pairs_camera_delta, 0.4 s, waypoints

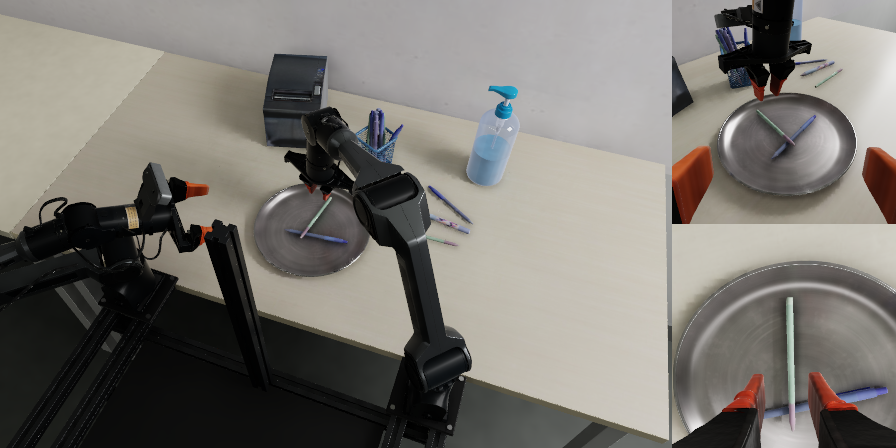R -34 -74 1216, -3 49 87, 87 44 -22, 30. L -239 -27 1055, 86 -13 49, 42 75 -52, 98. Camera 1019, 0 -60 -80

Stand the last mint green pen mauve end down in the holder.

R: position x=+9 y=+3 z=+42 rotation rx=-1.6 ry=+0.3 rz=-0.7 grip=-12 | L: position x=+0 y=+0 z=+0 grip=+1
